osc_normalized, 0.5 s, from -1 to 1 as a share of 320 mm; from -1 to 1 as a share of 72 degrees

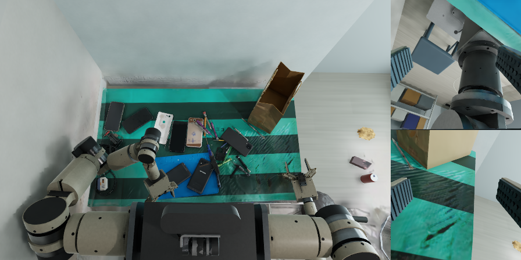R 283 -439 111, 92 2 -38, 15 -94 31, 76. L 97 135 131, -43 -12 -89, 59 -79 -18, 76. Camera 72 13 1226, 30 0 -95, 2 -100 1

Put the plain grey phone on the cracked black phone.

[0.000, 0.000, 0.000, 0.000, 0.000, 0.000, -1.00, 0.416, 0.019, -0.235, 0.086, -0.329, -0.043, -1.00]
